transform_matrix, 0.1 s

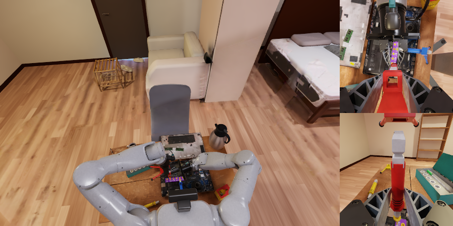R 310 42 162, -17 96 -23, 99 17 0, 18. L 309 54 267, 4 -25 -97, -99 -16 0, 28. Camera -90 41 1251, 66 -3 -75, -9 -100 -3
right matrix: -0.038 0.986 -0.165 0.310 0.227 0.170 0.959 0.042 0.973 -0.002 -0.231 0.162; gripper: 0.018
left matrix: 0.159 -0.986 0.041 0.309 -0.955 -0.164 -0.246 0.054 0.249 -0.001 -0.968 0.267; gripper: 0.028

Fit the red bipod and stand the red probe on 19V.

right matrix: -0.039 0.986 -0.164 0.311 0.225 0.169 0.960 0.043 0.974 0.000 -0.228 0.163; gripper: 0.000
left matrix: 0.157 -0.986 0.048 0.310 -0.957 -0.164 -0.241 0.049 0.245 -0.008 -0.969 0.268; gripper: 0.000
